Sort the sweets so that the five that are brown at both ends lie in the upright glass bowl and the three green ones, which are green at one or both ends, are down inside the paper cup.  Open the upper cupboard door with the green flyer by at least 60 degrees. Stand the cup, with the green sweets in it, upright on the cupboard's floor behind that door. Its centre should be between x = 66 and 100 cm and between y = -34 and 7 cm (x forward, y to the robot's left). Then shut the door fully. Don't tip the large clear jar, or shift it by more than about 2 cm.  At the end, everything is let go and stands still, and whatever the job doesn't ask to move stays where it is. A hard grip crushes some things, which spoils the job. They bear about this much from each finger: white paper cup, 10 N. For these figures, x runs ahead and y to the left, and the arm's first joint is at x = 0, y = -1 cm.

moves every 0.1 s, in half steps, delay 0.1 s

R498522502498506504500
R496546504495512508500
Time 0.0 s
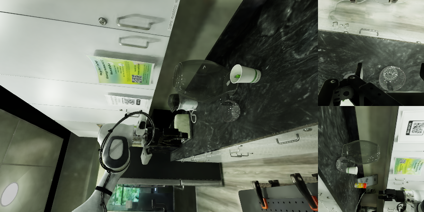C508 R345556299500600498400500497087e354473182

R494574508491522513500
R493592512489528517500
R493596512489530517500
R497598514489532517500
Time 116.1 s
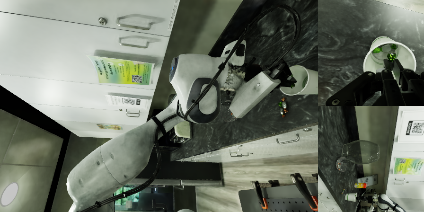C508 R427612320500600500401500487013e379479235

R495564518
R497540520
R497520520
R497504520502502498514
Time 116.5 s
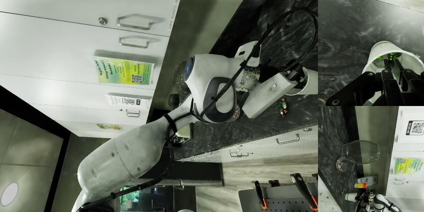C508 R426621320499600499401499487013e383482239

R497498518502502498507
R497498516502502498507
R495500514
R495500512
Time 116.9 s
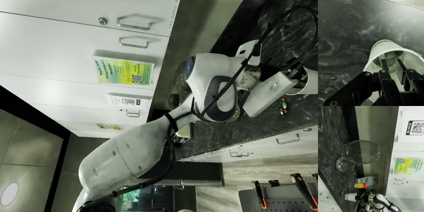C508 R426620322499600500401499488020e383482239

R497502508
R500502504
hold
hold
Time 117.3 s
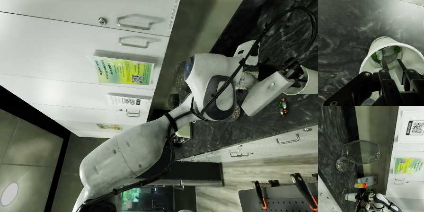C508 R426620323500600500401500488020e383482240

hold
R500478500
R500458500
R490422501500504498500
R478392499500506498500
R445404507504518496500
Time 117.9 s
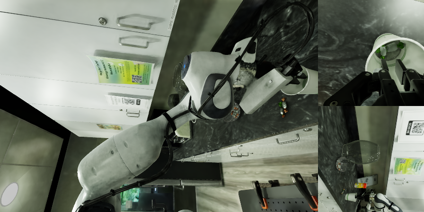C508 R428615325502600502401502490020e381481239

R417428513510528493500
R414462504508526495500
R404490498510530495500
R404504496514534493500
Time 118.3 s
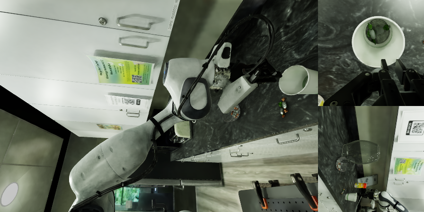C508 R418606330506600506400506503020e374477236

R429506489510528495500
R429518481512530495511
R429526477514536497511
R430544467518540499509
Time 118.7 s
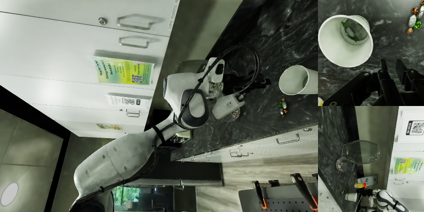C508 R407610332510599512402507520031e370476236

R430554459518540503500
R449544459512532503500
R462546466510526505500
R474544474508522505500
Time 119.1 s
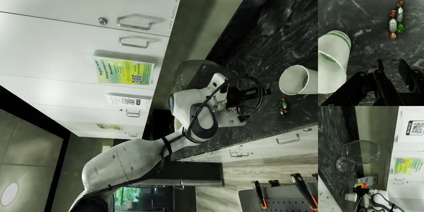C508 R398617329511598518407504537031e369477237

R477544481508518505500
R479542483506516502500
R483534485504512502500
R487528487502508502500
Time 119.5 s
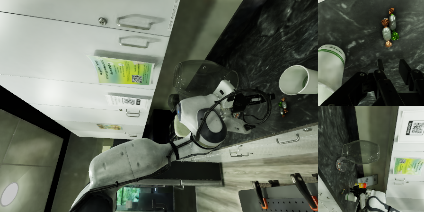C508 R395624328512597521411501545031e371478241

R493522490
R497518492
R498518494
R500518496
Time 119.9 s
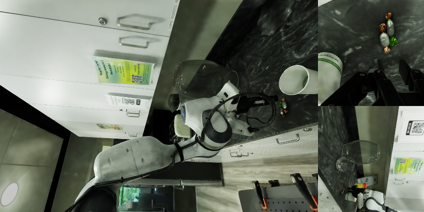C508 R394627328511597521411500546031e371480243

R500520498
R500514500
R502508500
hold
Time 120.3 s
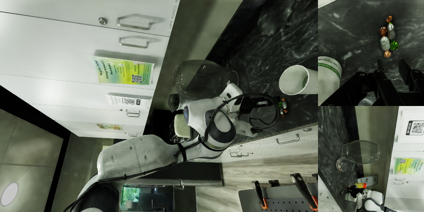C508 R394629328511597521411500547031e372481245

hold
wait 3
R500514500
R498528502
R498536504
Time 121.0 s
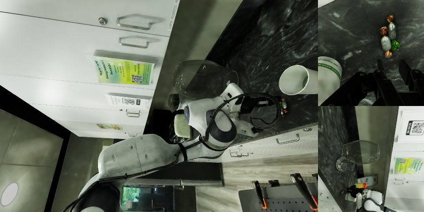C508 R395630328512597521412500547031e372482247

R497538508
R499536510
R503530510
R503524508
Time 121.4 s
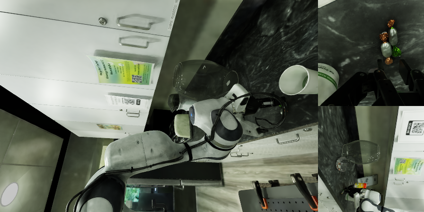C508 R394635328511597521412500547031e372484250

R502518506
R502514504
R500514504
R500510504
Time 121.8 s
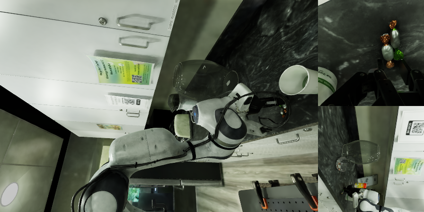C508 R395638328511597521412500547031e372486253

R500506504
R500504502502500500468
R500504502502502500468
R500504500500502500471
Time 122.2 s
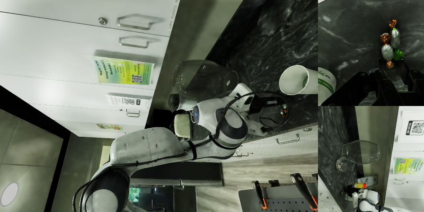C508 R395638329511597522412500547019e372486254

R498506498498500500481
R500506496498500500489
R500506496498500500490
R500506496498500500490
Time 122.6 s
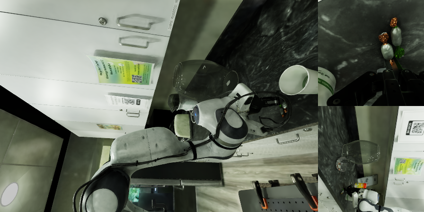C508 R395638329511597522412500547010e372486254

R500506496
R500506496
R500506496
R500506496
R500484496
R500462496
R500434496
R502406496
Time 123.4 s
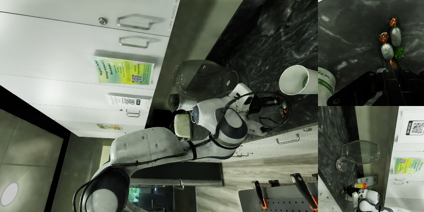C508 R394637329511597521412499548010e372485252

R504412494
R505432486
R499458478
R496476474
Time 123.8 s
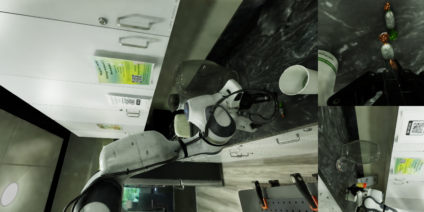C508 R395628332512597522412500548010e372482247

R496482476
R497480480
R499480484
R501482488
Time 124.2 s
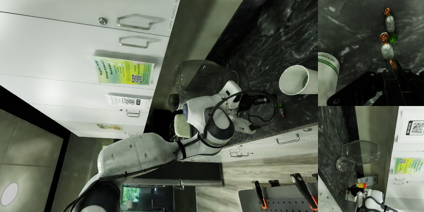C508 R395628330511597521412500548010e371481245

R501488492
R498496498
R500500502
R500504504
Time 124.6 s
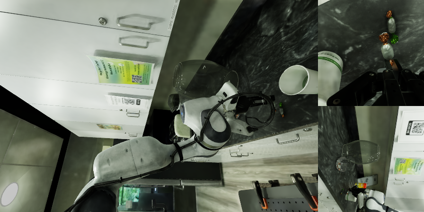C508 R395625328512597521412500547010e371479243

R500504504
R500504504
R500504504
R502504504
R500504504
R500504504
R500504504
R500504504
R502504504
R502502504
R502502506
R502500506
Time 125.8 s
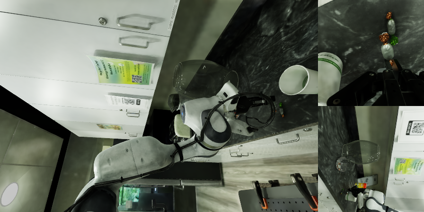C508 R394626328511597521412500547010e371479243

R502500506
R502500504
hold
hold
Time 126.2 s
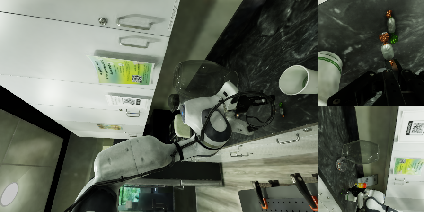C508 R395626329511597521412500547010e371479243

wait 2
R478494507502496500490
R457490513502492500490
R430486522502486500490
R412480526502484500490
R410476526502482500490
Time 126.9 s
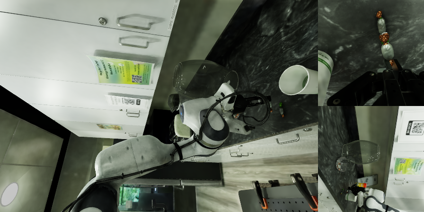C508 R387626332510597522409500541010e369479244

R410472526502484498490
R412470522500484498490
R410468522500484498490
R435472512498490498490
